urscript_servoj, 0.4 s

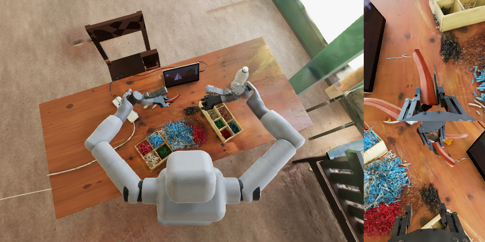R joints 90 49 -104 -78 57 10 56, 483 -99 186, 4 74 -67, 100 -6 0, 48. L joints -76 44 96 -68 -56 11 -45, 544 116 87, 22 -71 -67, -96 -29 0, 30. Camera 17 36 1271, 31 -1 -95, -1 -100 0
servoj([1.5746, 0.8522, -1.8136, -1.3696, 0.9983, 0.1790, 0.9773]) # right
rq_move(87) # right
servoj([-1.3184, 0.7701, 1.6789, -1.1900, -0.9839, 0.1949, -0.7923]) # left
rq_move(150) # left

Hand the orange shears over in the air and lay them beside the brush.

rq_move(82) # right
servoj([-1.2580, 0.8521, 1.6268, -1.1811, -1.0313, 0.2344, -0.6889]) # left
rq_move(255) # left
